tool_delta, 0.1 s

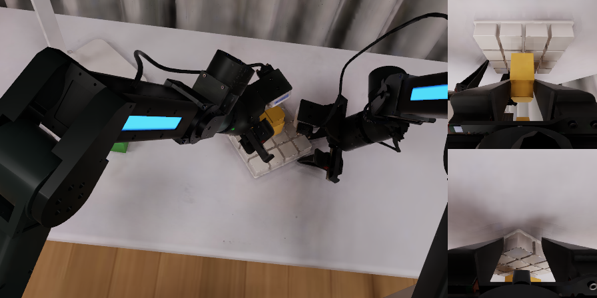R 221 725 392, -53 84 13, -24 0 -97, 49. L 128 666 407, 61 71 34, -49 0 87, 29. Camera 739, 8 88 47, 100 -9 0

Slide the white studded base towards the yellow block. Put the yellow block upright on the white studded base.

R490501500499495499501 L505500506498500498471
